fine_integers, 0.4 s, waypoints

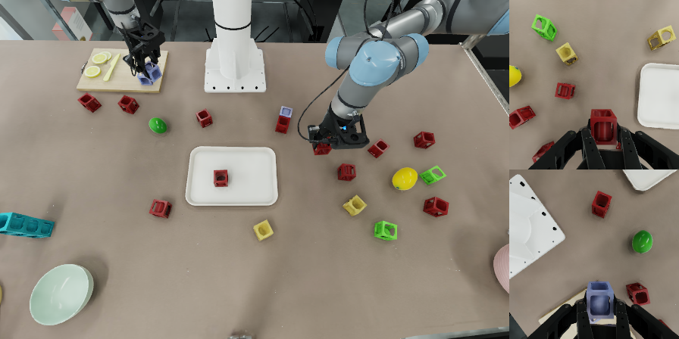R 129 -309 114, 0 -2 -100, 81 -59 1, 46. L 466 272 125, 0 0 -100, 3 -100 0, 45. Camera 804 10 700, -41 7 -91, 5 100 5
12873,-30941,11396,27813,14224,-90,4553,46646,27164,12501,-31370,-400,35,4533

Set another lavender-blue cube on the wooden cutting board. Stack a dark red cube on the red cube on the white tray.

8011,-42356,12796,22784,21563,-30,514,46612,27143,12480,-31365,-405,32,515
